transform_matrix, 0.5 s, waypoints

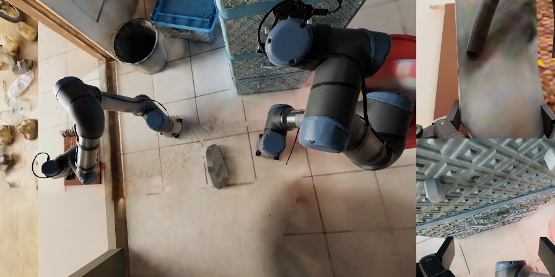R 266 -262 533, 49 -2 -87, -2 -100 1, 88. L -408 836 149, -16 46 -87, 95 30 -2, 79. Camera -92 -235 1123, 5 24 -97, 22 -95 -23
right matrix: 0.874 -0.024 0.485 0.266 -0.017 -1.000 -0.018 -0.262 0.486 0.007 -0.874 0.533; gripper: 0.088
left matrix: -0.256 0.953 -0.164 -0.408 0.833 0.303 0.463 0.836 0.491 -0.019 -0.871 0.149; gripper: 0.079

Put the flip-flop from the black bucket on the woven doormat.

left matrix: -0.289 0.942 -0.172 -0.443 0.815 0.336 0.472 0.836 0.502 -0.004 -0.865 0.106; gripper: 0.045
